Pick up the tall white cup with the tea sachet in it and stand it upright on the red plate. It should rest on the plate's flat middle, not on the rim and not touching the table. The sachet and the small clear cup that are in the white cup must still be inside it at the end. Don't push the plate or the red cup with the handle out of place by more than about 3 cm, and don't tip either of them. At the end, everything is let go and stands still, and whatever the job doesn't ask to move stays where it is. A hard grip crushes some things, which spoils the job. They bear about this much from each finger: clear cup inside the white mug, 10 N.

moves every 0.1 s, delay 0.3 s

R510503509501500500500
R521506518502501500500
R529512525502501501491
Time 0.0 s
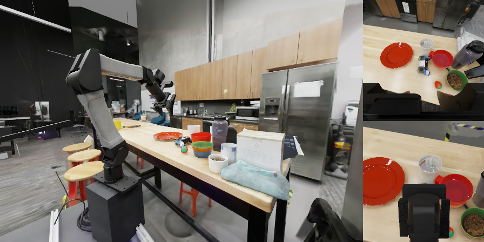C507 R478512437541567561583499445073

R530520527500501502491
R529522527500500503495
R529519528501499503496
R530518529502499502493
R529518529502499502500
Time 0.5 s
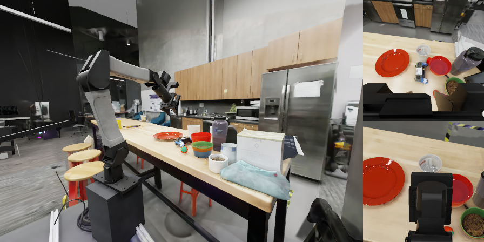C507 R488513445545563563581500442061

R529520529502499503500
R530521529502500503493
R530521528502500503493
R529522528501500503492
R527521526501500503500
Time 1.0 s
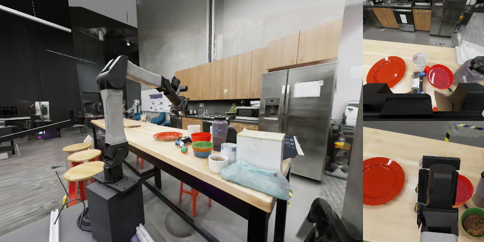C507 R502517456547559566581502441056

R524520523501500503495
R519519519501500504500
R512516514501500504500
R510515512501500504500
R509515511501500504500
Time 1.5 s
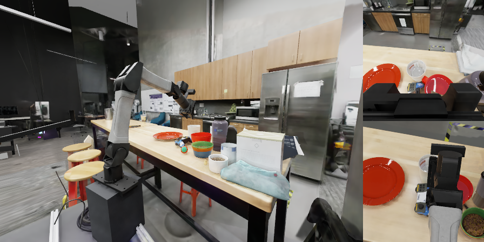C507 R514521466548556567580504440043

R510516511500500504500
R508518509500500504500
R507518509500500504500
R507518508500500504500
R507518509500500504500
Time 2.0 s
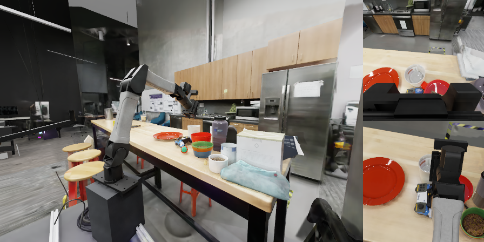C507 R518522470548554569580505440043

R507517508499500504500
R504517506499500505500
R502516504499500505500
R500517502499500505500
R500518502498500505500
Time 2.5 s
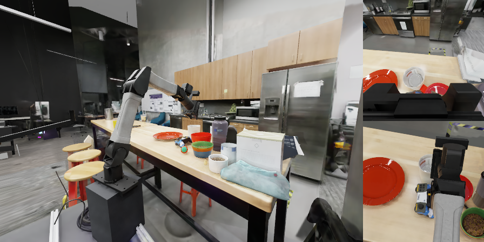C507 R521523473548553569580505440043

R500518501498500505500
R500518501498501505500
R499517501498501504500
R499511500
R499505500
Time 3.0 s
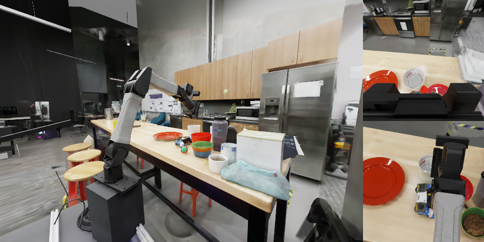C507 R522524474548554570580506440043

R499502500
R499502499
hold
hold
hold
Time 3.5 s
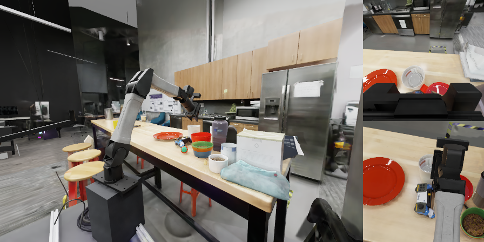C507 R522527474547556569579508440043

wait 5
R505505509
R510508517
R518510529
R522508534
R518500530
R514502528502500498500
R512505527502500498500
R511508526502500498500
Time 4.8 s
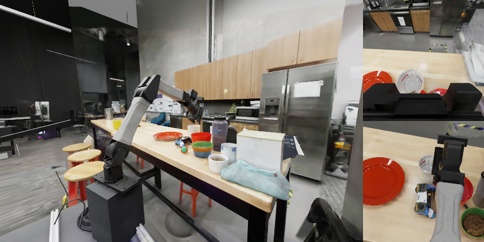C507 R528533481546558567579508439043

R506507518
R504507513
R504503511
R504502511503500497500
R503502510503500498500
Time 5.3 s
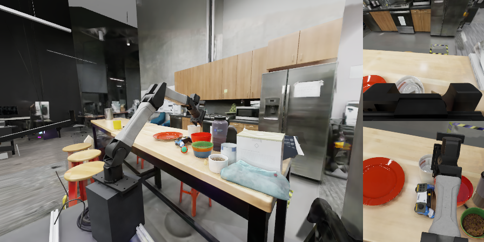C507 R532540488545558568580508440043

R501504508
R500509506
R500512505
R499514505
R499514504
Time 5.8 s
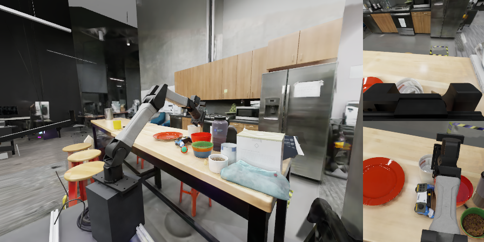C507 R533541490546556569580508440043

R498514503
R497512502
R497510502
R497509502
R497509502
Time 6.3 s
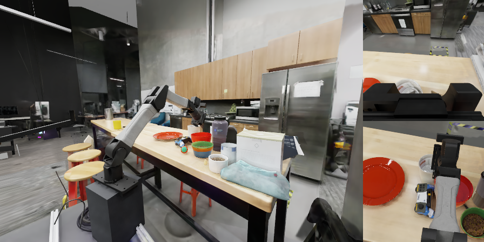C507 R534543491546555569580508440043

R497509501
R497507501
R499504500
hold
R501498500
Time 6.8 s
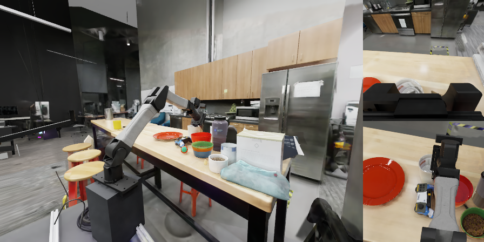C507 R533544491546556569580509441043

R501498500
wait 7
R501498500500500499460
R501498500500500499460
R500499500500500500471
R500499499500500500492
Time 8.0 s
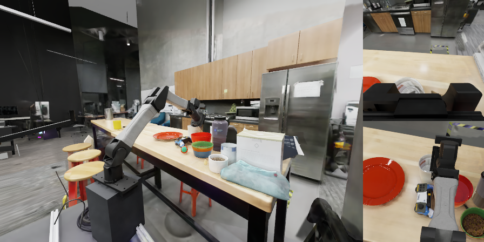C507 R533545491546556569580509440036

R500499499500500500493
R500500499499500500492
R500492499
R501485499
R501469500
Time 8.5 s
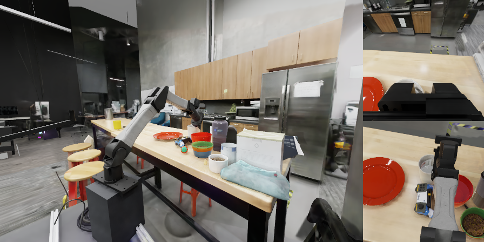C507 R533545492546556569580509440008

R503454502
R507443505504500496493
R508437507506500494493
R507452507506500495493
R505470505505500496493
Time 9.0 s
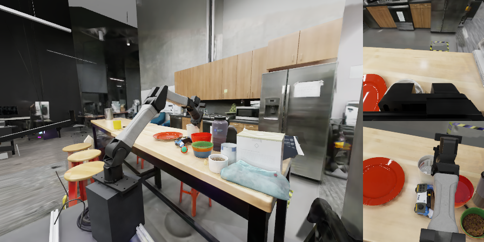C507 R531541490543562566579509440007

R504486504503500497493
R502492502
R502491502
R502490502502499498493
R501490502502499499493
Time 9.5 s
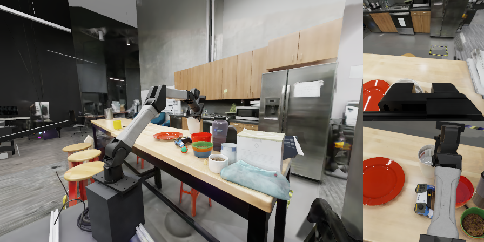C507 R533530491546558567579508439007

R502490502
R502491502
R501494501
hold
hold
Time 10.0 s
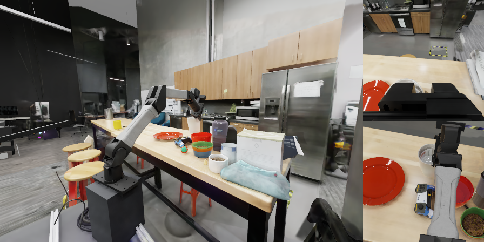C507 R533528492546557568579508439007

hold
hold
hold
hold
hold
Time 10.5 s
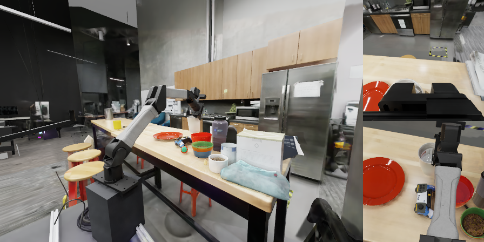C507 R533528492547557568579508439007

R488500508501497500493
R476501515501494500493
R465502521501492500493
R454505524500490500493
R451503523500490501493
R453495521501490500493
R457487519503491499493
R460485518503491498493
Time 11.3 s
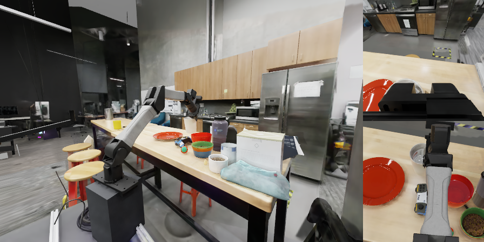C507 R525531499541556571583508446007

R458486517502491499493
R457484518503491499493
R458484518503491499493
R458484520504491499493
R458484521504490498493
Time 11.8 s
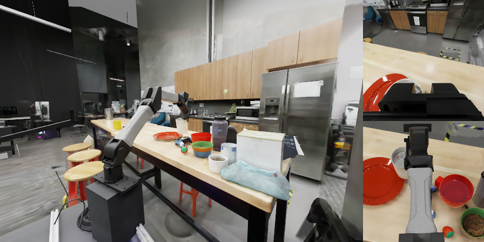C507 R509533509532556576590508456007

R460485522504491498493
R460489523504492498493
R461498524502494499493
R464509522500495500493
R474521516497498501493
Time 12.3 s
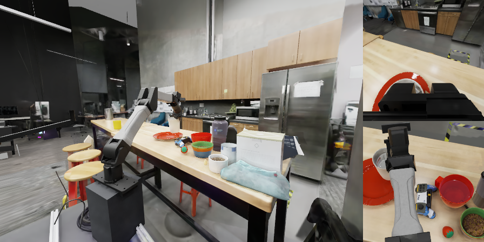C507 R493530517523554581594508468007

R485526508496500501493
R494524504496502501493
R498518502498503500493
R499515501498503500493
R499515500498503500493
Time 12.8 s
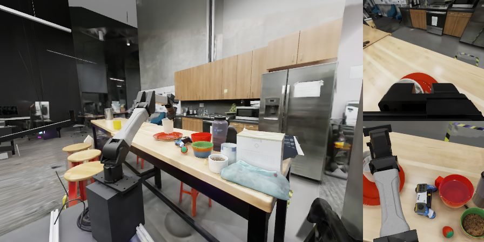C507 R481535525516555582597508476007

R498519498497502501493
R497523498496502501493
R496524497495502502493
R497526497495502502493
R496527497495502502493
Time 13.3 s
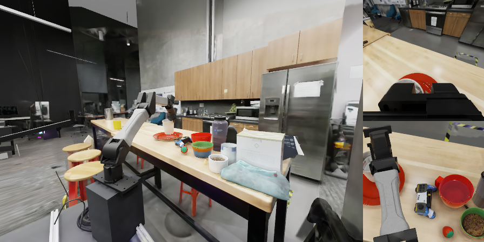C507 R481536526517554582597508475007

R496524496495502501493
R497521496496502501493
R497519497496502501493
R497518497496502501493
R497517497496502501493
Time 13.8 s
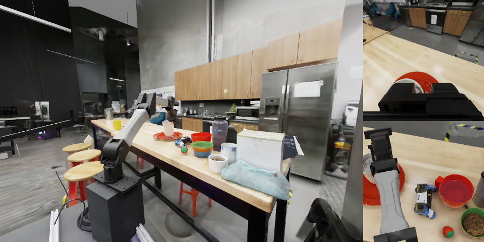C507 R481539526516555582597508475007

R497516497497502501493
R497514497497502501493
R497510497
R499502499
R498502499
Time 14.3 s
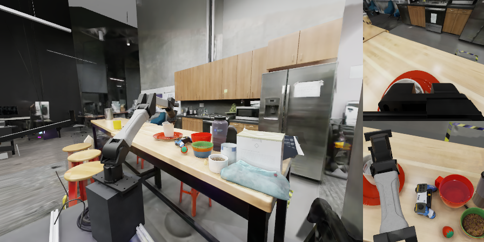C507 R481542525517557580596507474007

R498502499
R498502499
R498502499
R498502499
R498502499
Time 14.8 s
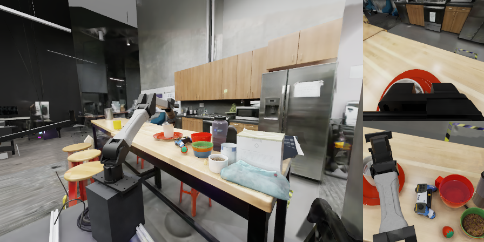C507 R481543525518558580596508473007

R498502499
R498502499
R498502499
R498502499499499500527
R498502499499499501527
R499501499499499500523
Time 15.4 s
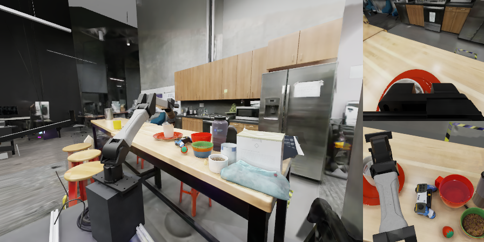C507 R481543525518557580596508473007

R501498500
R505495502
R506495501
R506495501
R505495501
